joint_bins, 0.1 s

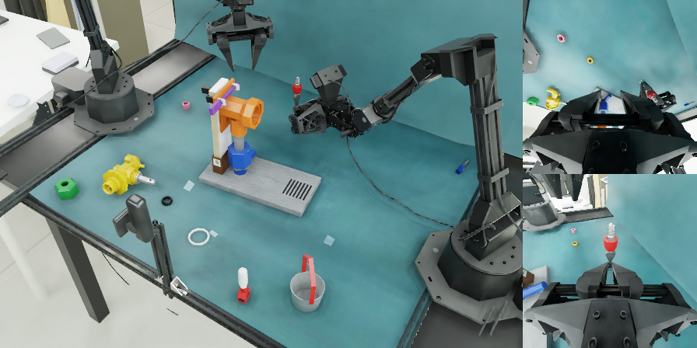R joints -23 26 31 -6 -40 6, 209 36 74, 33 89 -31, 94 -35 0, 6. L joints 35 -4 17 -8 74 -95, 167 173 175, -9 -12 -99, 66 -75 3, 41. Camera -682 -439 796, 61 40 -69, 55 -84 0

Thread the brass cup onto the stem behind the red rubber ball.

128 130 128 127 125 128 0 127 125 137 131 122 130 171
